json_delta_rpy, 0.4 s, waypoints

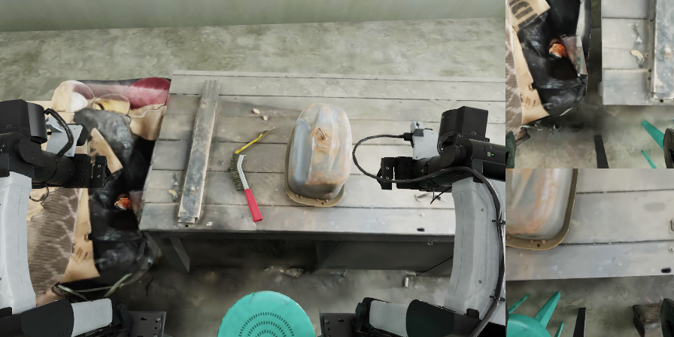R 279 -360 297, 47 -1 -88, -3 -100 -1, 98. L 272 361 296, 45 2 -89, 3 -100 -1, 98. Camera -83 -7 846, 57 -2 -82, 0 -100 2

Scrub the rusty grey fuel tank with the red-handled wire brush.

{"right": {"position": {"x": 6.5, "y": 35.0, "z": -9.4}, "grip": 0.95}}
